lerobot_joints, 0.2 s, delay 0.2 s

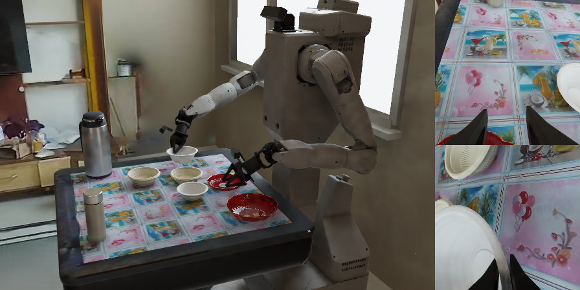R joints 10 -62 14 103 -91 -39 3, 497 -332 77, 46 57 -68, 14 -80 -58, 10. L joints -29 4 3 -131 10 42 2, 432 225 143, 86 -10 -51, -6 -99 10, 37. Camera 999 1707 874, -32 -88 -34, -94 34 0
{"right_j1.pos": 9.9, "right_j2.pos": -62.2, "right_j3.pos": 14.2, "right_j4.pos": 102.6, "right_j5.pos": -90.7, "right_j6.pos": -39.0, "right_j7.pos": 2.9, "right_grip.pos": 11, "left_j1.pos": -29.4, "left_j2.pos": 4.4, "left_j3.pos": 2.5, "left_j4.pos": -131.0, "left_j5.pos": 10.3, "left_j6.pos": 42.4, "left_j7.pos": 1.7, "left_grip.pos": 41}

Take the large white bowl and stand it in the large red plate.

{"right_j1.pos": 8.3, "right_j2.pos": -64.4, "right_j3.pos": 13.7, "right_j4.pos": 111.6, "right_j5.pos": -100.3, "right_j6.pos": -39.6, "right_j7.pos": -9.1, "right_grip.pos": 9, "left_j1.pos": -20.2, "left_j2.pos": 23.4, "left_j3.pos": -5.7, "left_j4.pos": -135.0, "left_j5.pos": 50.1, "left_j6.pos": 54.4, "left_j7.pos": -27.7, "left_grip.pos": 42}
